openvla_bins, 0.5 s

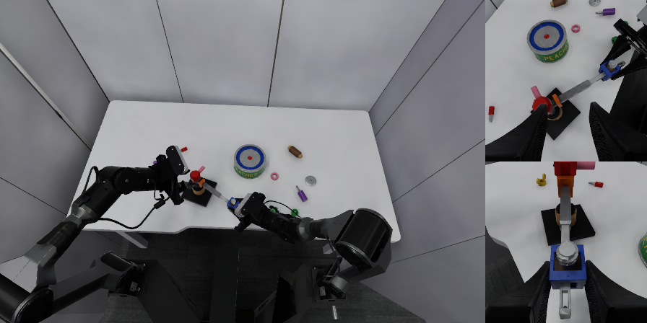R -26 148 876, -71 -17 68, 57 -71 42, 29. L -157 50 757, 51 6 86, 44 84 -32, 37. Camera 936, 2 -49 -87

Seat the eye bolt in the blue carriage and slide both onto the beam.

117 121 131 128 128 128 0 128 128 128 128 128 128 96
